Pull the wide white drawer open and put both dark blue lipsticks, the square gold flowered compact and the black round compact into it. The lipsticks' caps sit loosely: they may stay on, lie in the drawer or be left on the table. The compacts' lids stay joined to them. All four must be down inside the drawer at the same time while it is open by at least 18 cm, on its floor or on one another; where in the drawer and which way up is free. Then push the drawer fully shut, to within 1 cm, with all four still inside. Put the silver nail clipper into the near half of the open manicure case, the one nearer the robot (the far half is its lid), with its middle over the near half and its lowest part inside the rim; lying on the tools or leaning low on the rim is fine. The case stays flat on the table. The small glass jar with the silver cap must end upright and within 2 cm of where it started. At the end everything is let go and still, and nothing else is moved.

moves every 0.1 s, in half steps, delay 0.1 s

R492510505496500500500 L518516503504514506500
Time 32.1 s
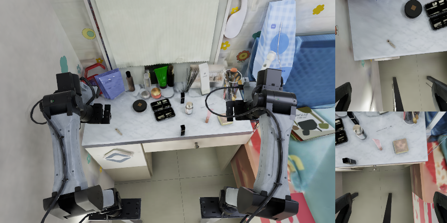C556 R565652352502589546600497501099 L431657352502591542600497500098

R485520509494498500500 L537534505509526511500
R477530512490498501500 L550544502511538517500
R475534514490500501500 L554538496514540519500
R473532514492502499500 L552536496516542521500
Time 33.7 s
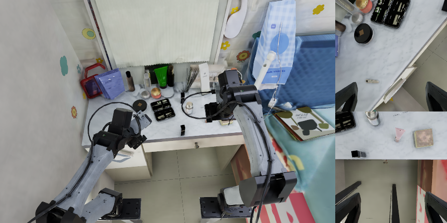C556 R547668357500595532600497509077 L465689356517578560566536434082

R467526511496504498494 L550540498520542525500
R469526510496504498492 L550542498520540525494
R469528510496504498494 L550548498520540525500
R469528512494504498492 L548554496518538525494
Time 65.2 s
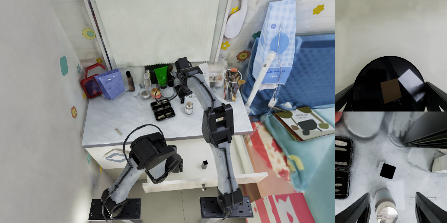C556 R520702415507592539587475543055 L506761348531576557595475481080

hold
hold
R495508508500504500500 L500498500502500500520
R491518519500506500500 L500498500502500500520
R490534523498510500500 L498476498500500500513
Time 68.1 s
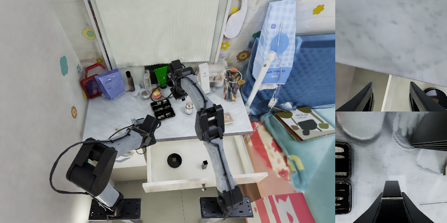C556 R516710417512593534589475538021 L465725361489590541594496534042

R450466450501510516490 L462476521496486494490
R469470434497516514490 L457476519494484496491
R481464439497518514490 L461480517496486496500
R489458439499518512490 L459482517494486496500
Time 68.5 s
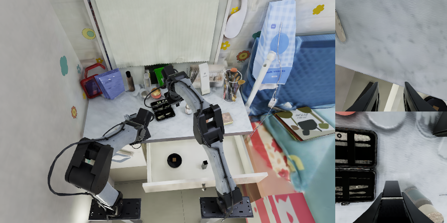C556 R509711408511595530590478537021 L458721364485591538590496543031

R499460432499518510490 L453486516492486497500
R505466437497516508490 L457486517494486496500
R507470437496516506490 L459484517494488496500
R513478433496516506490 L457484515494486496500
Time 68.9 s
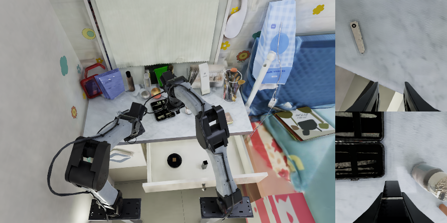C556 R509711396513596524592480533021 L450718367482592535586498551031

R513482437496516504490 L459484515494488496500
R511482439498514504490 L457484515494486496500
R513484435498514504490 L455482518494484496500
R511486441500514504490 L459484515496486494500
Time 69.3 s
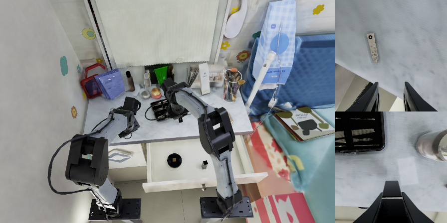C556 R512712386515597517593480530021 L444716369479593531582499558031

R511488439502514506490 L457486517496484494500
R511492435504514506490 L453488516496482494500
R509492439502512506490 L457492515496484494500
R505498441507512508490 L461506511495484492500
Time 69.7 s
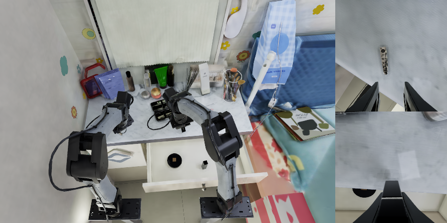C556 R516715372518598513594480526021 L436713373476593527575501566031

R505508439509512509490 L465522511495484492500
R505508441507512508490 L470526506495486492500
R504516446507512510490 L482536505498490494500
R504526448509514511490 L492544507502494494500
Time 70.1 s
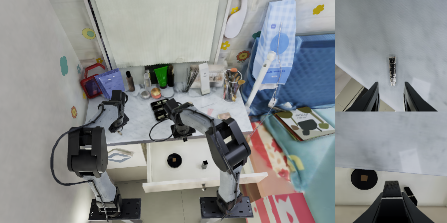C556 R518720361517598514595480523021 L430716374475594523571502571031

R504526450507512510490 L496546498500496494500
R504532452507512510490 L497542482494498494500
R503538456511512513490 L496530478492498495500
R507534457509512511490 L497518482494498494500
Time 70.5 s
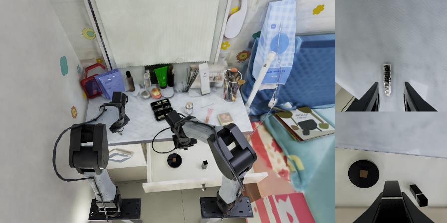C556 R519728353514598517597483519021 L430720377475594525570499571031

R509538455509512511490 L497516484494498494500
R507542457511512515490 L497516482494498494500
R509536459509512513490 L497516484494498494500
R513540457507512512490 L497516484494498494500
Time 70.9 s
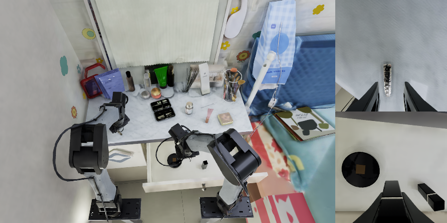C556 R521737344510597521598486516021 L430720377475594525570499571031

R511542461511512513490 L495516484494498494500
R511540463509510513490 L495516484494498494500
R512538471505510510490 L497516484494498494500
R505536484505508508490 L497516484494498494500
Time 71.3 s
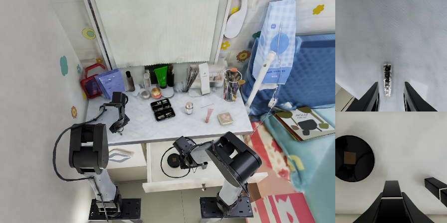C556 R524745338507597525599490512021 L430720377475594525570499571031

R503538486500508506490 L497516484494498494500
R507536481498506502490 L497516484494498494500
R505524488498506502490 L497516484494498494500
R502518494 L497514484496498496500
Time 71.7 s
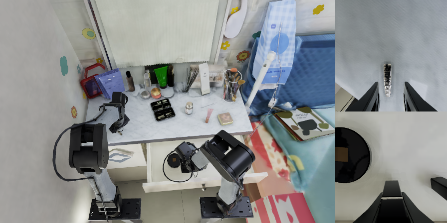C556 R525751335504596528599493510021 L430721376476594525570499572031

R500518498 L499510488
R500518498 L499506492
R500518496
R500518498
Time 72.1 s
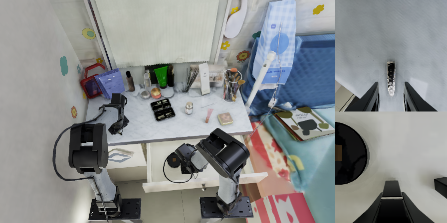C556 R525754335504596528599493510021 L430723375477595523570500572031

R500518498
R500512498
R502510496
R502510496
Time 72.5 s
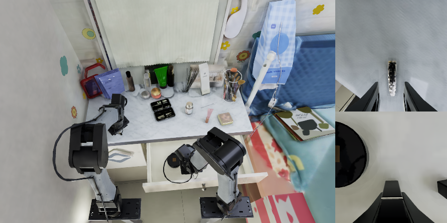C556 R525756336504596528599493510021 L430723374477595522569500572031

R502510496 L500496502
R502510494 L500496502
R502510494 L500496502
R502510496 L500496502
R502510494 L500496502
R502510494 L500496502
R502510494 L500496502
R502510494 L500496502
R502510494 L500496502
R502510494 L500496502
R502510494 L500496502
R502510494 L500496502
R502510494 L500496502
R502510494 L500496502
R502510494 L500496502
R502510494 L500496502
R502510494
R502510494
R502510494
R502510494
R502510494
R502510494
R502510494
R502510494496504500531 L500510504500502500500
R502510494496504500531 L503524508500506500500
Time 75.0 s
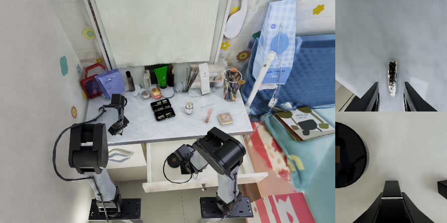C556 R525756335504596528599493510026 L430723374477595522569500572031

R494482504500504504519 L502534506500506500500
R483452517507504510500 L502544494494506500500
R478428526509504511500 L503556482488506501500
R472416530511504513500 L500562480486504501500
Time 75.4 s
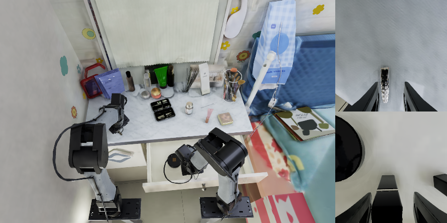C556 R526754334505596526599492510051 L430723378477593528570495571031

R481414534507504512500 L500564480486504501500
R489412539505506510500 L502562478486504501500
R498416546501506508500 L502552478486504501493
R506420554499506508500 L500544478486504501493
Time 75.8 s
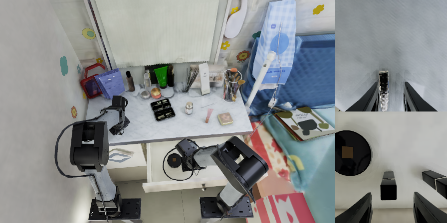C556 R526742336506597525599492508051 L430727378477593528570496571029

R512424555499504508500 L500538480488504501473
R516424555499502508500 L501536482488504501476
R522426552499500508507 L501512486492504501495
R526426552498500506507 L501488492496504500500
